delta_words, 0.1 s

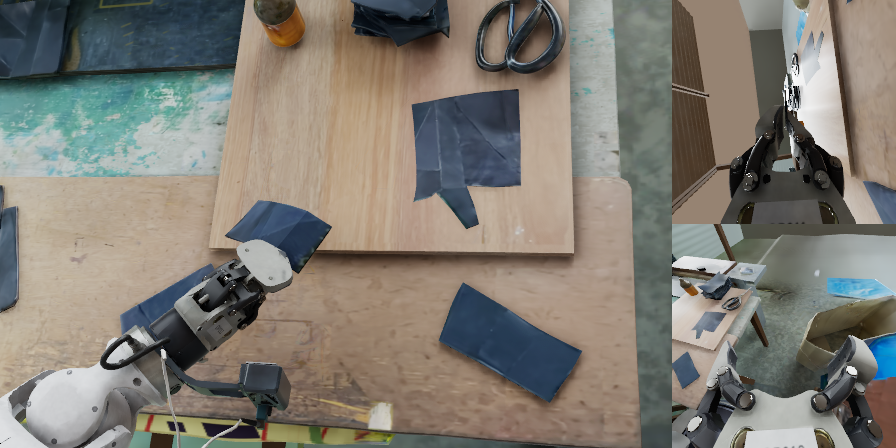R 383 602 255, -15 28 95, 99 1 16, 126. L -236 756 270, 76 14 64, -11 99 -9, 2. Camera 885, -21 91 36, 97 23 0

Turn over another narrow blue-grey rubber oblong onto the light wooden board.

L left 4 up 13 near 7 ccw 2 tipright 1 close 2
